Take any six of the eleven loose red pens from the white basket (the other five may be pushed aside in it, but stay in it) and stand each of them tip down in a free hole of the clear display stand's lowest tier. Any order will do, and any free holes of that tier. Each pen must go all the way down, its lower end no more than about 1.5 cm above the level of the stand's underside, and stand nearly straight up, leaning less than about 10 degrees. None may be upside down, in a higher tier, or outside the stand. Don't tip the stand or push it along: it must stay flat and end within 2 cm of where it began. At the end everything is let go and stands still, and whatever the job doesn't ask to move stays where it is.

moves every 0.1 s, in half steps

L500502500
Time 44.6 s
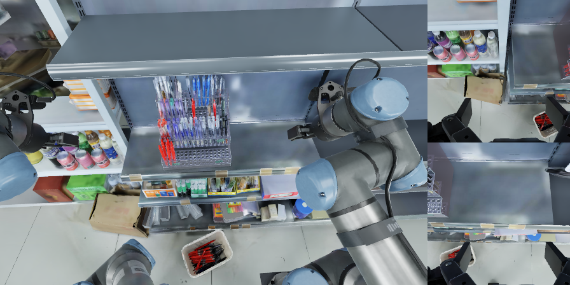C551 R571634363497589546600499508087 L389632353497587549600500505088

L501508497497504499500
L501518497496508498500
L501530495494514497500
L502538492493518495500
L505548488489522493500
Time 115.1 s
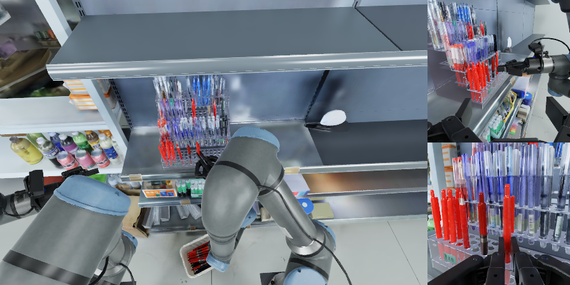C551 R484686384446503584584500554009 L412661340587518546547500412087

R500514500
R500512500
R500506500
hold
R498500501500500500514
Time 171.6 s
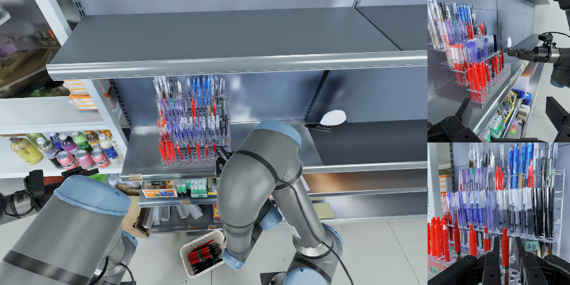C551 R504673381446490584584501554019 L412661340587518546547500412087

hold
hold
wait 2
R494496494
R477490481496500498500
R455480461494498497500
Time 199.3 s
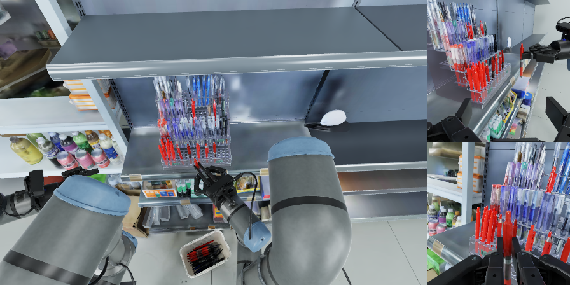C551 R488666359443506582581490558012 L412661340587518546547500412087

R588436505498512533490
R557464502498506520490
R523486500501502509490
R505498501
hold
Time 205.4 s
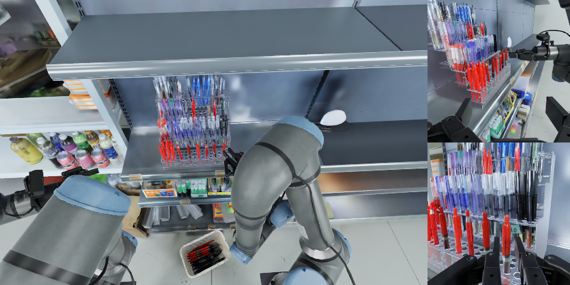C551 R512678382445501584584500555019 L412661340587518546547500412087

R508480486
R505488493
hold
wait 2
R500496496500498500500
R503488485500492500500
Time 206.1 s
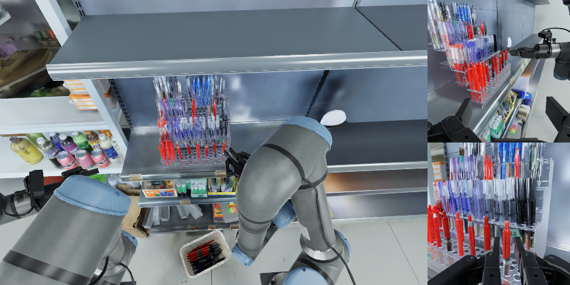C551 R513675380445501583583500555019 L412661340587518546547500412087

R505476469500482500500
R512466452500474500500
R514460436500468500500
R517460426500468500500
R517464426503470501500
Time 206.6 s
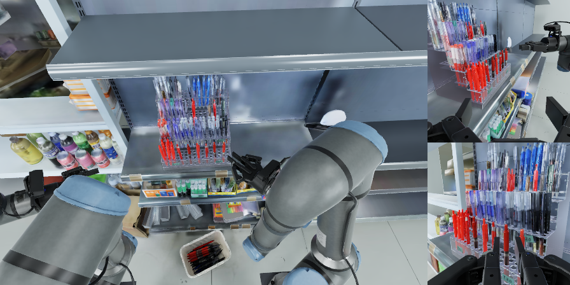C551 R516667368428501570570501572019 L412661340587518546547500412087

R515474434503476501500
R511484455502484499500
R505492476500492500500
R501498495
hold
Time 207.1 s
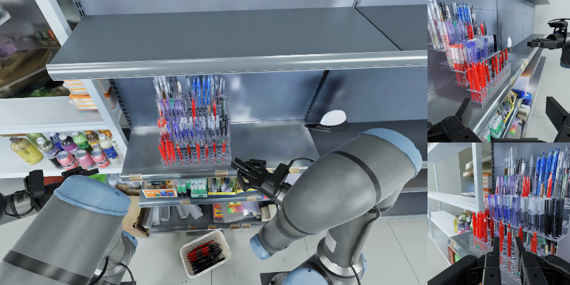C551 R517665360422500563563500578019 L412661340587518546547500412087

hold
hold
hold
hold
hold
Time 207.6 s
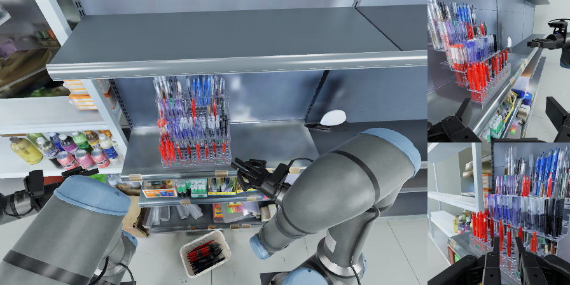C551 R517665361422500563563500578019 L412661340587518546547500412087

hold
hold
hold
hold
hold
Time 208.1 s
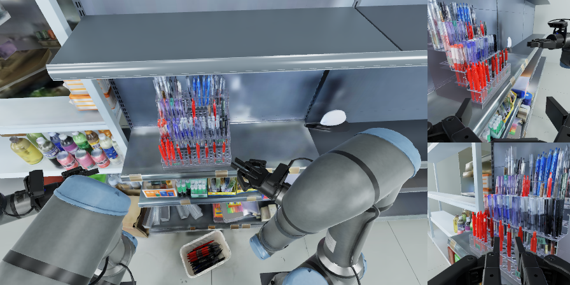C551 R517665361422500563563500578019 L412661340587518546547500412087

hold
hold
hold
hold
hold
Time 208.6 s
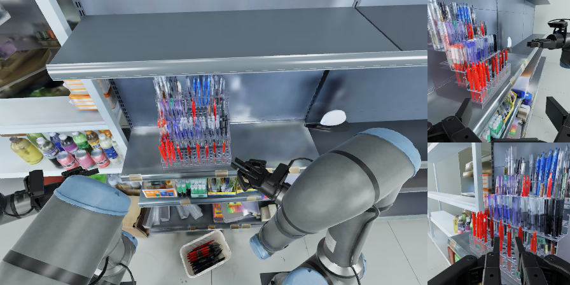C551 R517665361422500563563500578019 L412661340587518546547500412087

done
